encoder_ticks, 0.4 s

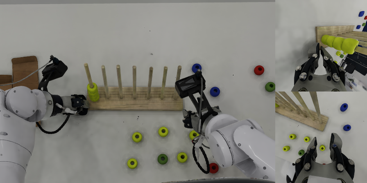R joints -48 -55 37 -97 -45 28 51, 482 -130 90, 56 19 -81, 32 -95 -1, 41. L joints 30 -81 -79 -21 39 -22 -62, 544 159 18, 21 -64 -74, -7 -77 64, 0. Camera 190 40 1052, 35 -3 -94, -8 -100 0
1505,1427,2466,943,1531,2366,2625,41,2387,1123,1151,1804,2490,1793,1340,0

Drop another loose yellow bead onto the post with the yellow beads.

1475,1454,2485,985,1553,2314,2566,42,2387,1123,1151,1804,2490,1793,1340,0
